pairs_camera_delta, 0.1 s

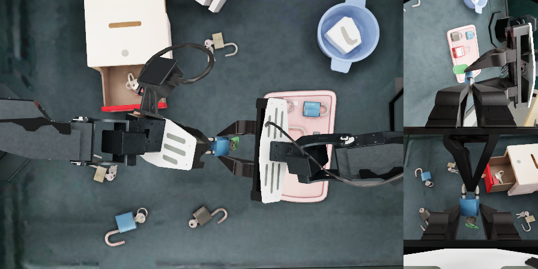R 36 18 683, -70 -6 71, 6 -100 -3, 29. L 4 14 655, 71 2 71, 68 24 -69, 2. Camera 869, 0 2 -100

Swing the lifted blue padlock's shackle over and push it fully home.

R: position x=+0 y=-2 z=+0 rotation rx=+0.0 ry=+0.0 rz=+0.2 grip=-29 | L: position x=-6 y=-2 z=+2 rotation rx=-10.4 ry=-0.4 rz=-10.7 grip=-2
